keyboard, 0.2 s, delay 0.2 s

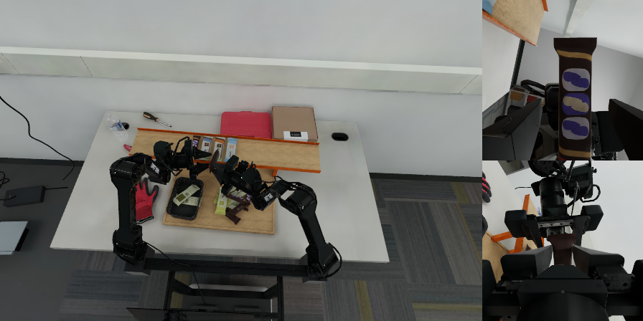R -87 910 498, -86 1 51, 13 -96 24, 29. L -108 921 538, 100 1 9, -2 -96 27, 53. Camera 1213, 2 86 50, 100 -3 0

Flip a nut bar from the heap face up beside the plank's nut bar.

R> x16 L> d4
